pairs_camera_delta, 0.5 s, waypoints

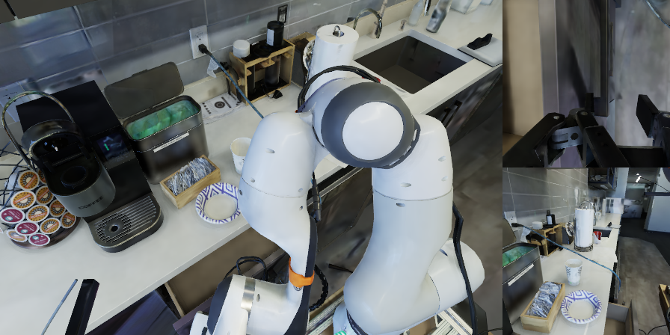R -49 402 808, -4 22 97, 49 85 -17, 45. Camera 1021, 0 -63 -77

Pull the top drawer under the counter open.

position x=-22 y=-57 z=+18 rotation rx=-14.1 ry=+5.6 rz=-8.3 grip=-1
